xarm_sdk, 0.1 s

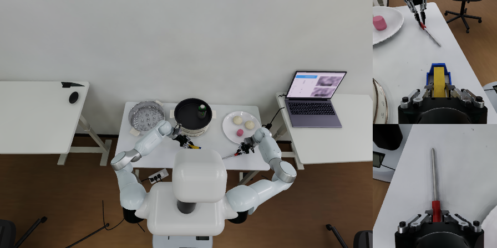R 453 -401 16, -8 33 -94, 97 24 0, 17. L 473 -55 92, -17 -67 -72, -97 25 -1, 22. Camera -128 10 1465, 50 -1 -86, 0 -100 1
right.set_servo_cartesian([452.9, -400.8, 16.3, 179.9, -20.1, 104.1])
right.set_gripper_position(171)
left.set_servo_cartesian([472.6, -55.1, 92.2, -179.5, -43.8, -104.7])
left.set_gripper_position(224)

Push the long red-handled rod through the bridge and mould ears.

right.set_servo_cartesian([452.8, -400.9, 16.2, 179.8, -20.2, 103.9])
right.set_gripper_position(0)
left.set_servo_cartesian([472.8, -55.1, 92.4, -179.6, -43.8, -104.6])
left.set_gripper_position(0)
